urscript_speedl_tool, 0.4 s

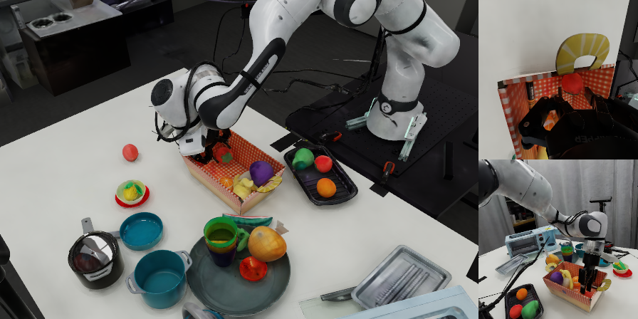R -50 814 920, 38 86 35, 64 -51 58, 53. Camera 878, 0 67 74, 100 -1 0

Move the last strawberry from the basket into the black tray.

speedl(in_tool([-0.001, 0.000, 0.000, 0.00, -0.01, 0.00]), a=5)
rq_move(99)
